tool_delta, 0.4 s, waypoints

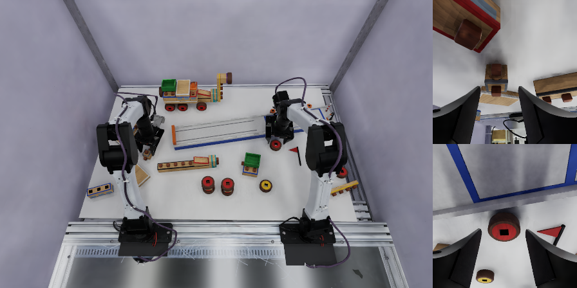R 253 924 568, 1 98 19, 100 0 -6, 65. L -324 917 517, -2 99 -10, 96 -1 -29, 56. Camera 960, -2 86 51, 100 2 0

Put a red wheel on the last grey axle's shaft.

R489500515499497500501 L496498513501502500501
